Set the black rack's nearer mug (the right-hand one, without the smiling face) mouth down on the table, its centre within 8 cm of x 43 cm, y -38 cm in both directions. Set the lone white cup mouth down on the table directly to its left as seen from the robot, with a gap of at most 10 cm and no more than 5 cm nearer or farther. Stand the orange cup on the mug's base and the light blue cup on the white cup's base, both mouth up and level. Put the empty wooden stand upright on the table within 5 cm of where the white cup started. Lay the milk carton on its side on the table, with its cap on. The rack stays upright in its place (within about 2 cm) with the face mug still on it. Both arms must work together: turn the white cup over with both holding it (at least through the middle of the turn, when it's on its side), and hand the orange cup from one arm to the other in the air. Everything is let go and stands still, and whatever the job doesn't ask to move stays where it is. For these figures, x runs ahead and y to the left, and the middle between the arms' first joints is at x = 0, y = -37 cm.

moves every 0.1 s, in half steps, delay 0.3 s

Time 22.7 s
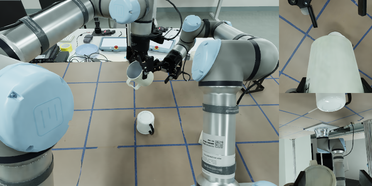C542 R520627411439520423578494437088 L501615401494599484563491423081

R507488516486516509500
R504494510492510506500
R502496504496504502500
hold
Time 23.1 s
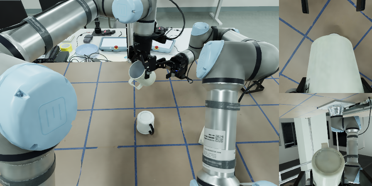C542 R522622416425499434565492425088 L503615401494599484563491423081

hold
hold
R494496496
R488494491
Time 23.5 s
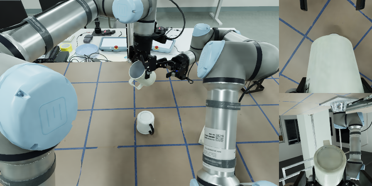C542 R523622417423497436564491424088 L503615401494599484563491423081

R471488479
R457482466
R442482453
R432482445500502500500
R431486443
R430488445
R440492451
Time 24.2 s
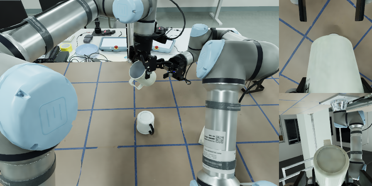C542 R517620413423496436564490424088 L503615401495599484563491423081

R448494458
R459496466
R471496475
R481496483502500500494
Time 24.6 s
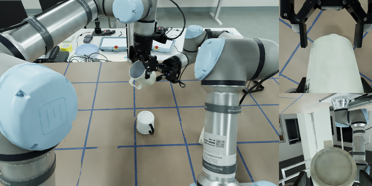C542 R510619407423496437564490423088 L503615401495599484563491423081

R488496489502500500494
R494496496502500500491
R498498498
R500498500502500500493
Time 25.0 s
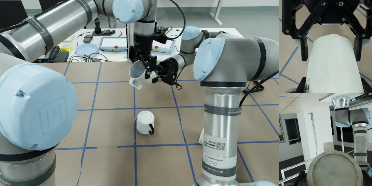C542 R506619404423496437563490423088 L503615401495599484563491423081

R502498500502500500494
R502498500502500500460
R502498500502500500460
R502498502504500494460 L500500498504498494490
